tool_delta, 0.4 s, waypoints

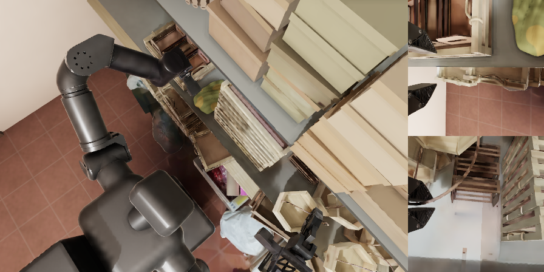R 372 840 -18, 61 32 72, 17 -95 27, 8. L -152 993 588, -28 90 34, -77 0 -63, 46. Camera 1531, 0 96 28, 100 0 0

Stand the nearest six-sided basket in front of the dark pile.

R549491552498513495492 L500500500500500500501
